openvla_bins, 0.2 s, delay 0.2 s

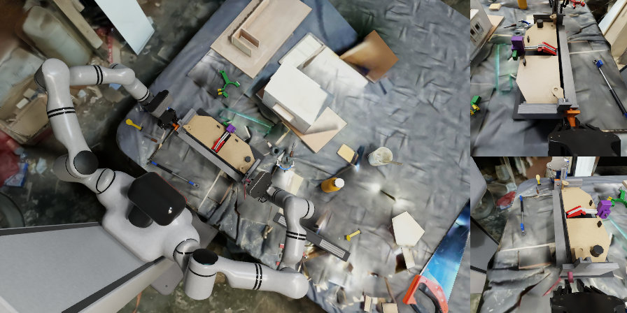R 68 106 1226, -40 -15 91, 61 -78 14, 19. L -250 -129 1279, 39 44 81, -61 78 -13, 14. Camera 1321, 0 -17 -98

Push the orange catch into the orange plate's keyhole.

128 128 128 128 128 128 77 129 129 128 127 129 127 114
